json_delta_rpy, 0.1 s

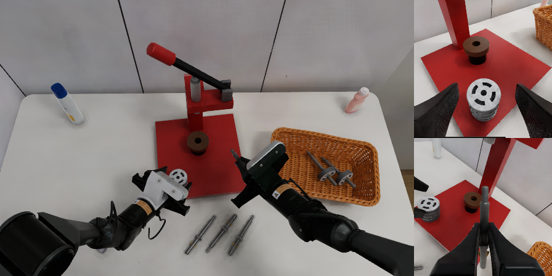R 328 -89 184, 74 50 -45, 64 -74 23, 10. L 325 78 99, 73 -49 -47, -56 -83 0, 74. Camera 6 5 927, 47 -1 -88, -2 -100 0

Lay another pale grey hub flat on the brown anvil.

{"right": {"position": {"x": 1.3, "y": 0.6, "z": -0.3}, "rotation": {"roll": 0.4, "pitch": 0.0, "yaw": -0.1}, "grip": 0.00}, "left": {"position": {"x": -0.2, "y": -0.5, "z": -4.1}, "grip": 0.75}}
